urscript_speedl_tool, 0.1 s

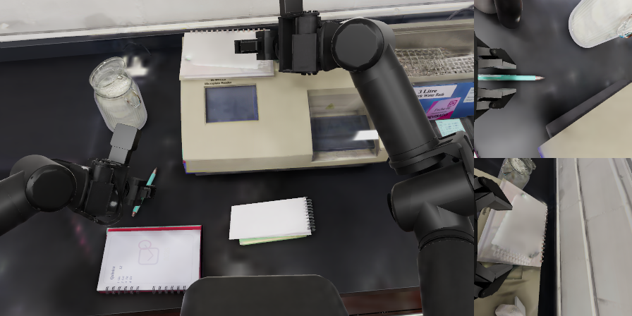R 27 608 678, -38 63 68, 92 24 30, 86. L -240 829 459, 15 87 47, 95 0 -31, 35. Camera 859, -2 84 55, 100 3 0

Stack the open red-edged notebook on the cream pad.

speedl(in_tool([-0.088, -0.072, -0.057, 0.04, 0.03, -0.08]), a=5) # right
rq_move(59) # right
speedl(in_tool([0.028, 0.002, -0.049, 0.00, 0.00, 0.00]), a=5) # left
rq_move(169) # left
